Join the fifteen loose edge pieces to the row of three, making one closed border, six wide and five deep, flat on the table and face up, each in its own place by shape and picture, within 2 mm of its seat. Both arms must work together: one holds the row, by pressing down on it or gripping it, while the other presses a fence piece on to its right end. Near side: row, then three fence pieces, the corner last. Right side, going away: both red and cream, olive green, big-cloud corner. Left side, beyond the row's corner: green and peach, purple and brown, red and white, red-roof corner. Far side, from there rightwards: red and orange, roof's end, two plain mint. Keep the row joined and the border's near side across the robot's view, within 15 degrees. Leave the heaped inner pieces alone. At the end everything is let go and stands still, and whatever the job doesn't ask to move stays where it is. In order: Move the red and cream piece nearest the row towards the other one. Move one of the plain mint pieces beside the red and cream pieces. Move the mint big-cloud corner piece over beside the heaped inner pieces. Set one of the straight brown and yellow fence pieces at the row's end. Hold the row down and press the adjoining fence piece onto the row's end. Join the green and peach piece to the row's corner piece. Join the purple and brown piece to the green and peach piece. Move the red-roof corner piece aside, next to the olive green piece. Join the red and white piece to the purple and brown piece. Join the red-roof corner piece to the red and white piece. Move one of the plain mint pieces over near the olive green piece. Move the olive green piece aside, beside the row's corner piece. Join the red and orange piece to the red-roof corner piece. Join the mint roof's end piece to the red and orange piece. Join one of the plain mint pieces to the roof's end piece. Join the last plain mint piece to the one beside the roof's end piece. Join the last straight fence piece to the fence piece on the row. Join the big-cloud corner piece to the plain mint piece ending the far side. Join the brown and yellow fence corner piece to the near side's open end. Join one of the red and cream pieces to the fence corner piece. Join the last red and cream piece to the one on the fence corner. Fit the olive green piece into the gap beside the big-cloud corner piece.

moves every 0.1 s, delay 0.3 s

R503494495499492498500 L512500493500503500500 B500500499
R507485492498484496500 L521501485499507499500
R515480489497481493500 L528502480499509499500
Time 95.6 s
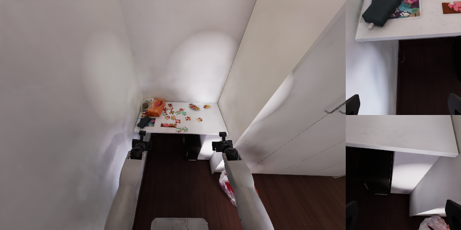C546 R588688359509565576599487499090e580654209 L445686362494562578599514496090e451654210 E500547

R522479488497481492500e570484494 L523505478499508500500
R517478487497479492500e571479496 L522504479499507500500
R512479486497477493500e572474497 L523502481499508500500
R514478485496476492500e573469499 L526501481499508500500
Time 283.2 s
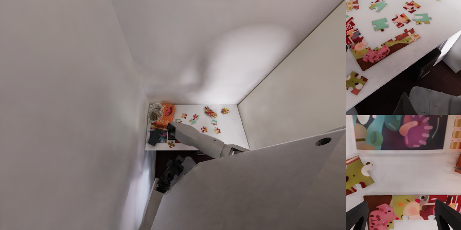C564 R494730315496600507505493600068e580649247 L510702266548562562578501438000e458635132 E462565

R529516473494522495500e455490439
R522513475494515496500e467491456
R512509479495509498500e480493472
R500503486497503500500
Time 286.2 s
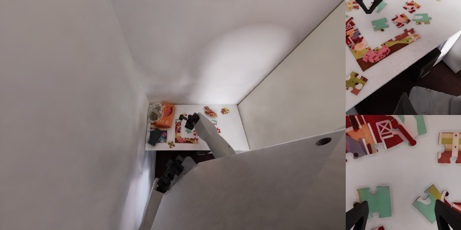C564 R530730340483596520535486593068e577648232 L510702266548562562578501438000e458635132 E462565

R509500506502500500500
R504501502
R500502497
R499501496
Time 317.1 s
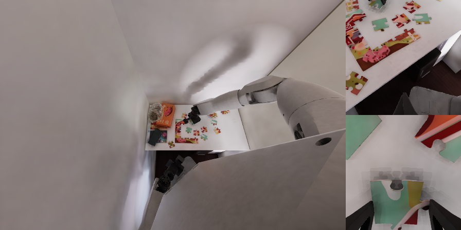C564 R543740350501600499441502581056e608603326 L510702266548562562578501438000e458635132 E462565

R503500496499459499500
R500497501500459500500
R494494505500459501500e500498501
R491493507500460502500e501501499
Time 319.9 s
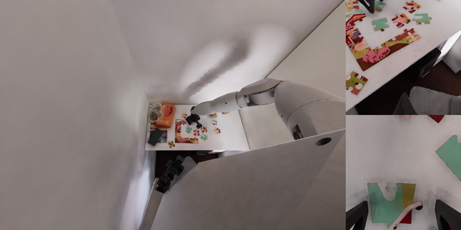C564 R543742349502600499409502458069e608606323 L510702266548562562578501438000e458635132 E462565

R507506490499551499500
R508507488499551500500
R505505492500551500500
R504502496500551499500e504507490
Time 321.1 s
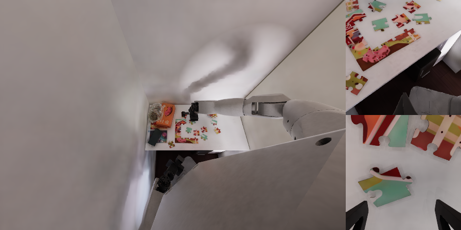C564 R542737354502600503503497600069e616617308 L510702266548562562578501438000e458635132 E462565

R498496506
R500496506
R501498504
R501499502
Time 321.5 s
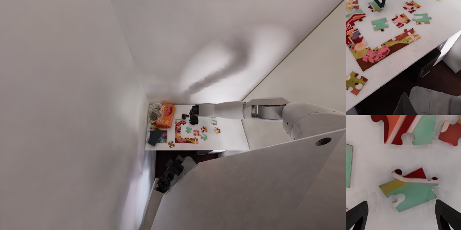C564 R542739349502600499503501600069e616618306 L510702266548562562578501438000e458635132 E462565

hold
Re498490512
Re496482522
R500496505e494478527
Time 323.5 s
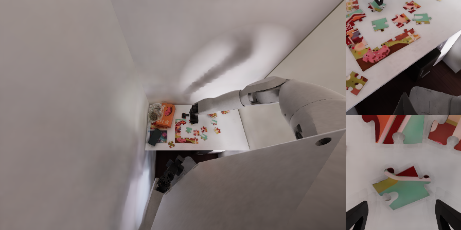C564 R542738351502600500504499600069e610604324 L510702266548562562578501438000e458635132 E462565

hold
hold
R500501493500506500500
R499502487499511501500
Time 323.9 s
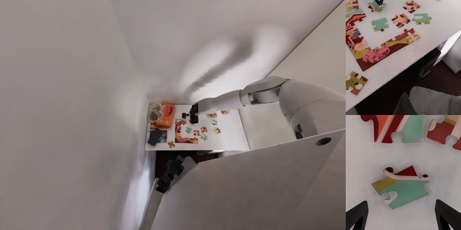C564 R543738350502600500504500600069e611604324 L510702266548562562578501438000e458635132 E462565

R501504483498511500500
R504505485498507499500
R503503492499525499500
R499499497500545500500
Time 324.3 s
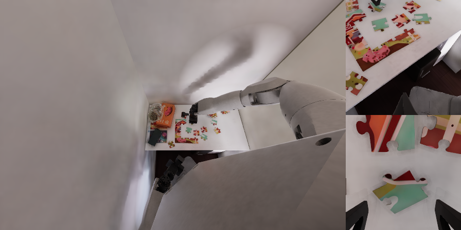C564 R541738349500600500516500599069e612606322 L510702266548562562578501438000e458635132 E462565

R501500496500555500500
R505505487498562499500
R508510484496549499500
R507512486496536499500
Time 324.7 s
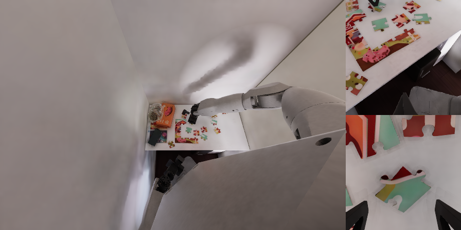C564 R540737352499600503553498585069e614610316 L510702266548562562578501438000e458635132 E462565

R504512491497522500500e495501502
R502511496498510501500e493495510
R495503508500507502500e492496509
R493497520503506502500
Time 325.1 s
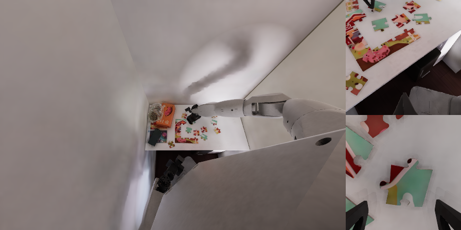C564 R543741347501600499586499552069e615615310 L510702266548562562578501438000e458635132 E462565

R495497512502503501500
hold
R500500497
R500500497
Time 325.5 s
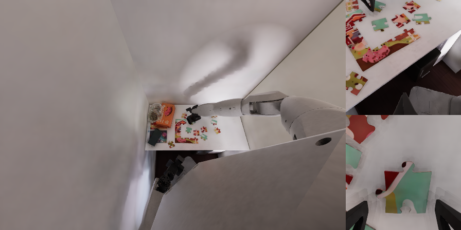C564 R541742351499600500589501545069e614615312 L510702266548562562578501438000e458635132 E462565

R499500498
hold
R499500498
hold
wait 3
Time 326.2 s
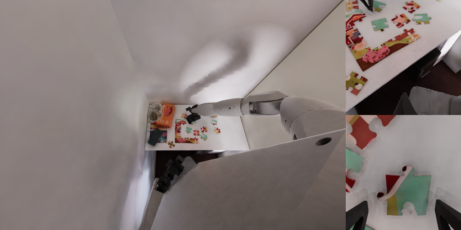C564 R541742350499600500589501545069e613615312 L510702266548562562578501438000e458635132 E462565

R500502501
R499505502
R498506503
R496506503
R497503502
R497500503
R498499502
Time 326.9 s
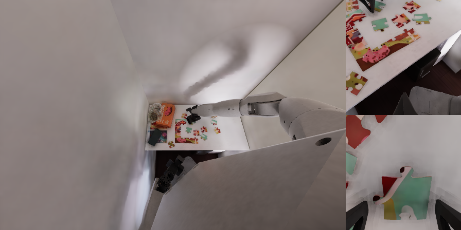C564 R542745349500600499589501545069e612616311 L510702266548562562578501438000e458635132 E462565

R499499502
R499499502
R499499502
R499499502
R499499502
R499499502
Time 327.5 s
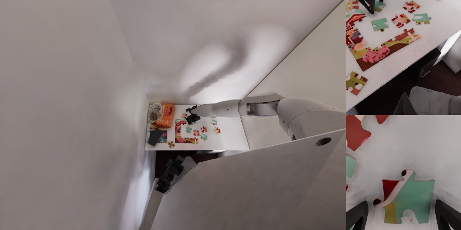C564 R541745349499600499589501545069e611617311 L510702266548562562578501438000e458635132 E462565

R499499501
R499499501500500500495
R499499502500500500495
R500499502500500500492
R501499501500500500492
R501499501500500500492
R501499499500500500492
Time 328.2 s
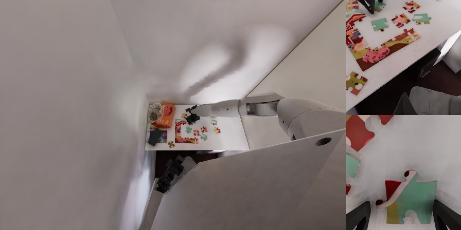C564 R541745349499600498589502545061e611617311 L510702266548562562578501438000e458635132 E462565

R501499499500500500492
R501499499500500500495
R500499499500500500495
R501493501500500500506
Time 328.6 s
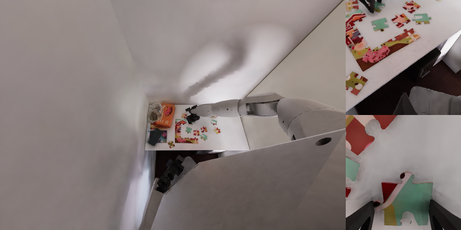C564 R541745350499600499589502545056e611617311 L510702266548562562578501438000e458635132 E462565

R502487503
R496481502499492500500
R490478504500484500500
R489484504501470501500
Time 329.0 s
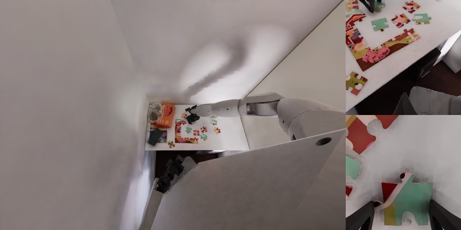C564 R540744350499600499589502546056e611616312 L510702266548562562578501438000e458635132 E462565

R492491504501461501500
R499495503501457500500e489476528
R497494506501456501500e486473530
R496494509501467501500e487479524
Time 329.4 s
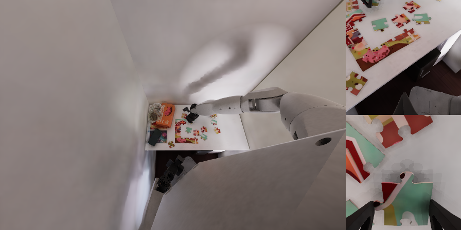C564 R538739350499600499565501576056e612611317 L510702266548562562578501438000e458635132 E462565

R492493511501477501500e488486517
R489494510501488501500
R491497506501495500500
R494501499500496500500
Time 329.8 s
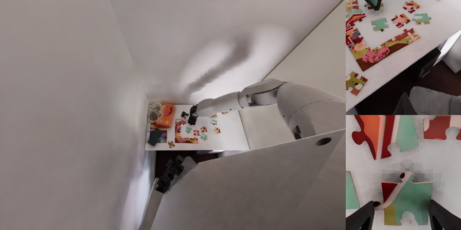C564 R539740348500600497529502596056e608606323 L510702266548562562578501438000e458635132 E462565

R494503495499495500500
R496504495499494500500
R495502498500495500500
R494500501500496500500
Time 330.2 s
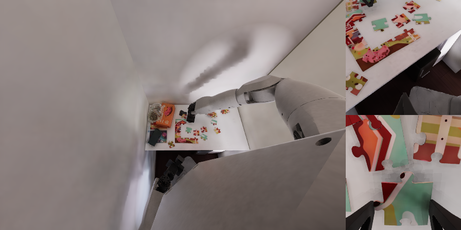C564 R536739350500600499523501597056e606605326 L510702266548562562578501438000e458635132 E462565

R496501500500496500500
R498502500500496500500
R500503498499496500500e501504496
R500502498499496500500e501505495
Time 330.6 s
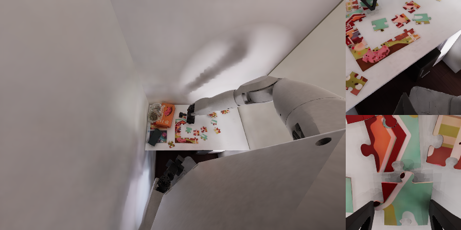C564 R535740350500600499516501599056e604606326 L510702266548562562578501438000e458635132 E462565

R500503497500497500500
R503505493499496499500
R502505494499496499500
R500504497499496500500
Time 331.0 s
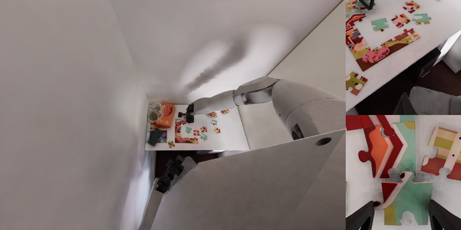C564 R534741351500600500510500599056e603606326 L510702266548562562578501438000e458635132 E462565

R498503498500496501500
Re501503497
Re502503497
hold
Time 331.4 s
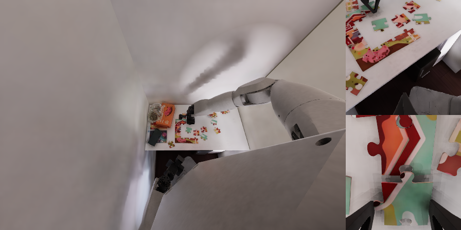C564 R536743349501600499504501600056e603607325 L510702266548562562578501438000e458635132 E462565

R503501497
R503500497
R501499499
hold
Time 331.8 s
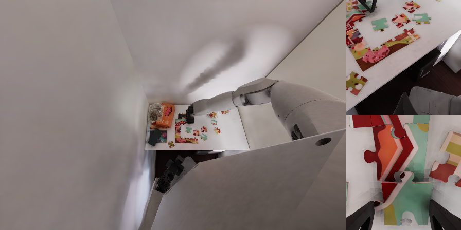C564 R534743350500600499504501600056e603608325 L510702266548562562578501438000e458635132 E462565

hold
R500502498
R500505498
R500504499
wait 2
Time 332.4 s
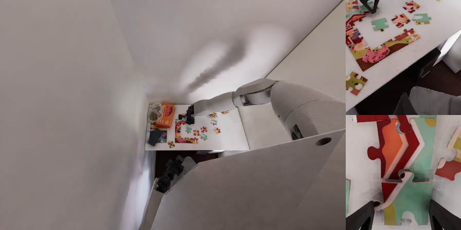C564 R535744349500600499504501600056e603608325 L510702266548562562578501438000e458635132 E462565

hold
hold
R500499500500500500514
R500499500500500500506
hold
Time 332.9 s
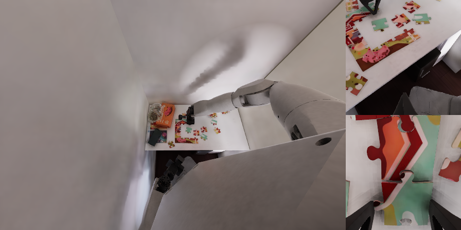C564 R535744349501600499504501600056e602608324 L510702266548562562578501438000e458635132 E462565

hold
hold
hold
R500493500500500500495
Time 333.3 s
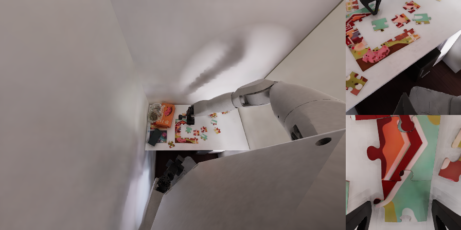C564 R535744349501600499504501600061e603608324 L510702266548562562578501438000e458635132 E462565

R500487500500500500495
R509479487500505500500
R521474480500511499500
R529481474499511499500
R536494467498509498500
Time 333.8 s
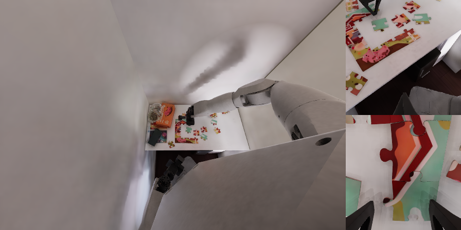C564 R534740346500600499506501600056e606607324 L510702266548562562578501438000e458635132 E462565

R534500465498508498500
R529500466499507499500
R526499470499508500500
R524499471499508500500e518489495
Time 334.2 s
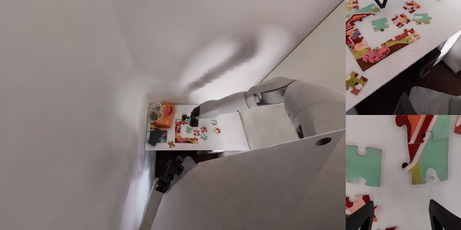C564 R545735336500600499521501598056e618602321 L510702266548562562578501438000e458635132 E462565

R526500472500509499500e516489495
R525500475500508499500
R519499479500507501500
R514500485499504500500
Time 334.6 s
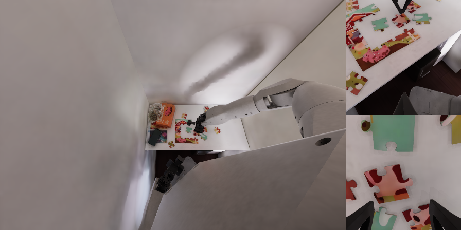C564 R554736324501600498532502595056e625600317 L510702266548562562578501438000e458635132 E462565

R512505489499505499500
R508509492500507499500
R506509493500506500500
R506509492500505500500
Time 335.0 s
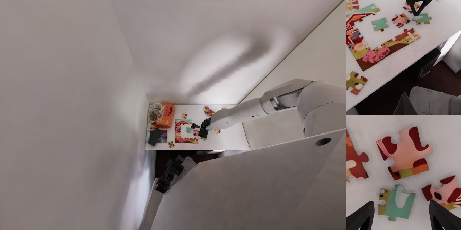C564 R560736317501600497539502592056e629599315 L510702266548562562578501438000e458635132 E462565

R505506493499503500500
R505505495500503500500
R504504497500505500500
R503505497500505500500
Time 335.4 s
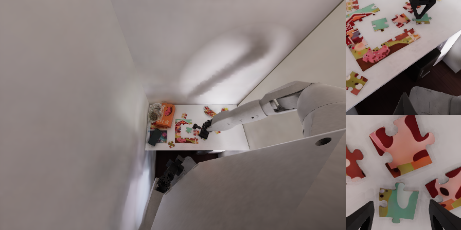C564 R562740315500600498546502589056e630600313 L510702266548562562578501438000e458635132 E462565

R504506496500505500500
R504506494500505499500
R503504496500503499500
R500501498
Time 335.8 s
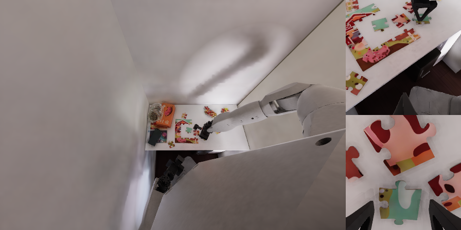C564 R563741314499600498552502586056e630601312 L510702266548562562578501438000e458635132 E462565

hold
hold
hold
hold
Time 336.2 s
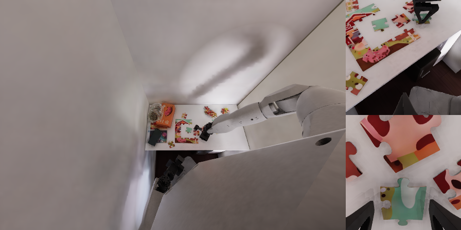C564 R563742313500600498554501584056e630602311 L510702266548562562578501438000e458635132 E462565

R502502499500500500506
R503505498500500500506
R504507497
R503507495
R502506495
R501503496
R501501497
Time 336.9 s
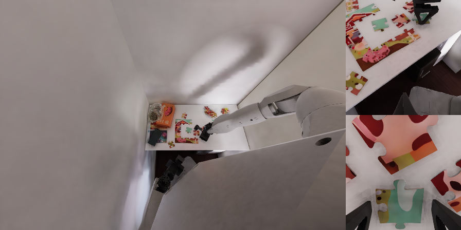C564 R564744313500600499554501584062e630603311 L510702266548562562578501438000e458635132 E462565

hold
hold
hold
hold
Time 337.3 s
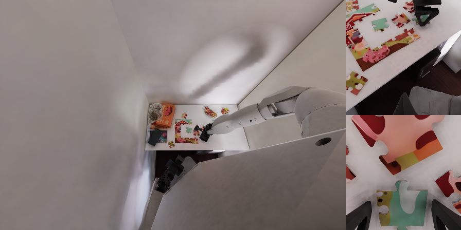C564 R564745313500600499554501584062e629604310 L510702266548562562578501438000e458635132 E462565

hold
R501500500499500500495
R501500499499500500495
R501499500500500500492
R501499500500500500492
R501499500500500500492
R501499500500500500492
R501499500500500500492
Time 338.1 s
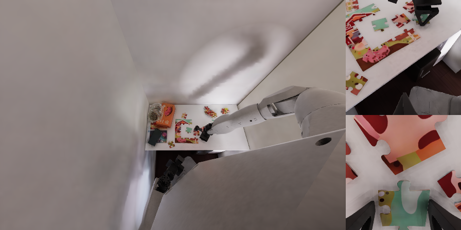C564 R564745312499600498554502584050e629604310 L510702266548562562578501438000e458635132 E462565

R500499501500500500492
R500500500500500500495
R501494501500500500495
R503487503500500500506
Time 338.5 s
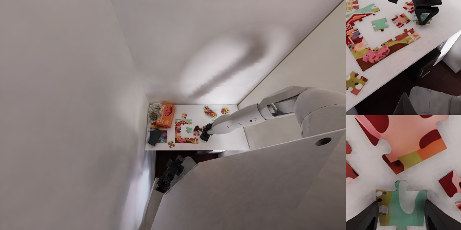C564 R564745312499600498554502584047e629603310 L510702266548562562578501438000e458635132 E462565

R495477516500495500500
R488469531501491500500
R479475542502490501500
R474483546502492502500
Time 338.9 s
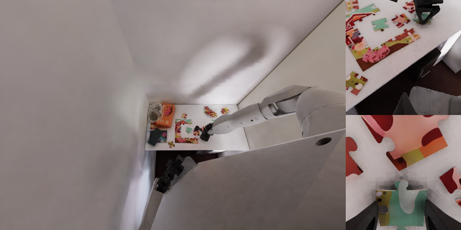C564 R566743311501600496552503586047e630601312 L510702266548562562578501438000e458635132 E462565

R477490542501493501500
R483494524501496501500
R484497523501495501500
R484499527500493500500
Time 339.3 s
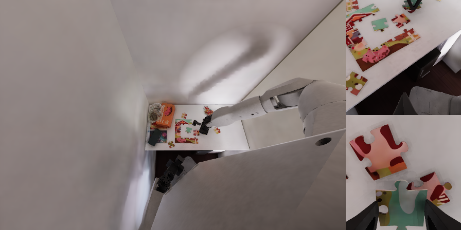C564 R559736327500600497540502592047e628598316 L510702266548562562578501438000e458635132 E462565

R482499534500492500500
R482495527501496501500e484498513
R480495530502495501500e483498513
R481497529500492501500
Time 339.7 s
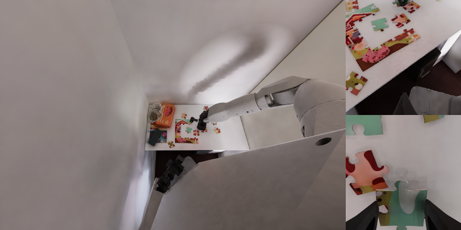C564 R556737335502600496531503595047e623599320 L510702266548562562578501438000e458635132 E462565

R482498529501493501500
R485501518501494501500
R488504514501494501500
R491507510500494501500
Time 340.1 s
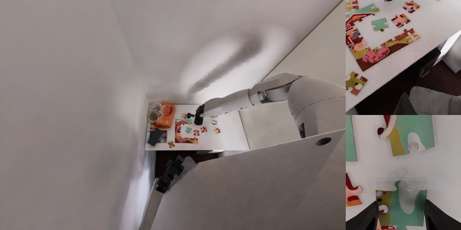C564 R551736346502600497523502597047e617599324 L510702266548562562578501438000e458635132 E462565

R491507509500495501500
R492503506500497501500
R494503502500496501500
R494503501500496501500e498507495
